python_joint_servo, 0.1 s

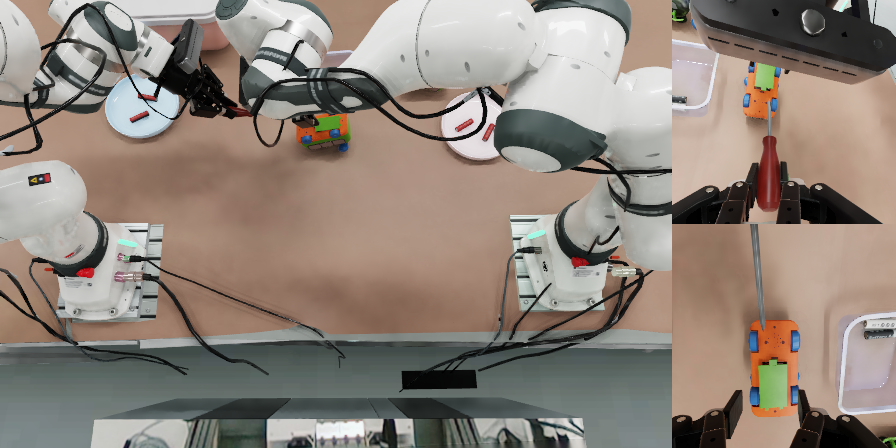R joints 83 36 -20 -88 3 107 -27, 284 33 142, 2 -30 -96, 100 0 2, 54. L joints 18 -17 -47 -157 -75 124 111, 282 214 165, -18 -65 -74, -97 -2 25, 24. Camera -242 -14 1030, 28 0 -96, -2 -100 -1
right.servo_j([1.444, 0.620, -0.356, -1.539, 0.049, 1.869, -0.475])
right.gripper.move(0.054)
left.servo_j([0.313, -0.295, -0.824, -2.740, -1.313, 2.167, 1.940])
left.gripper.move(0.024)

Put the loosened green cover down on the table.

right.servo_j([1.441, 0.619, -0.352, -1.545, 0.051, 1.875, -0.477])
right.gripper.move(0.055)
left.servo_j([0.313, -0.295, -0.824, -2.740, -1.313, 2.167, 1.941])
left.gripper.move(0.000)
